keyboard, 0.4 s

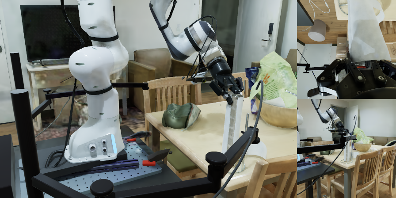R 317 309 921, 30 67 -68, 91 1 40, 44. Camera 571, 0 31 95, 100 0 0

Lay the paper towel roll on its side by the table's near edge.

> x40
